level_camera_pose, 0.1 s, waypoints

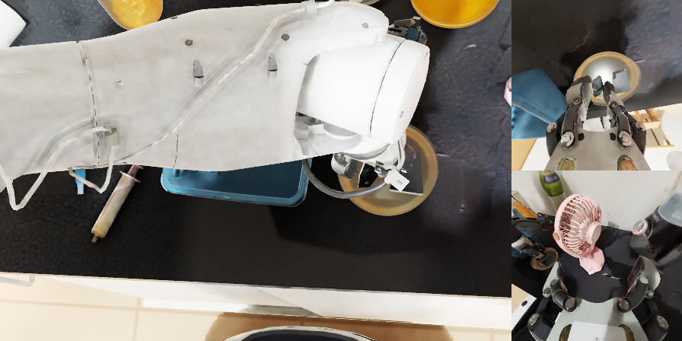R 254 534 182, -30 28 91, 95 4 30, 120. L -26 678 209, 2 100 4, 92 0 -40, 19. Camera 699, -22 93 29, 97 23 0
R564634295470528591595504530120 L494669302502600504592500460019

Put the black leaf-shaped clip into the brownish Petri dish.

L494669302501600505592501460033
